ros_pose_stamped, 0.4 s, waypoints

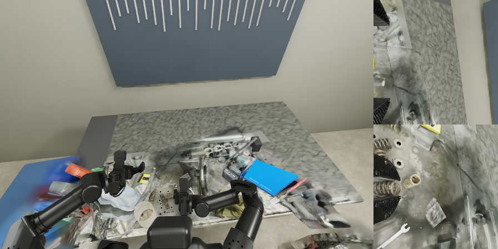R 405 -17 94, 64 14 -75, 2 -99 -17, 24. L 478 228 364, 81 -10 -58, -15 -99 -3, 105. Camera -83 -59 1214, 70 -3 -71, -6 -100 -2
right_pose: {position: {x: 0.4055, y: -0.0169, z: 0.0939}, orientation: {x: -0.936, y: 0.020, z: -0.342, w: 0.081}}
right_gripper: {position: 0.0243}
left_pose: {position: {x: 0.4779, y: 0.2280, z: 0.3642}, orientation: {x: 0.886, y: -0.074, z: 0.457, w: 0.019}}
left_gripper: {position: 0.1052}

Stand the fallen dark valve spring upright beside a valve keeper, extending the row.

right_pose: {position: {x: 0.3787, y: -0.0120, z: 0.0719}, orientation: {x: -0.898, y: -0.042, z: -0.429, w: 0.089}}
right_gripper: {position: 0.0138}
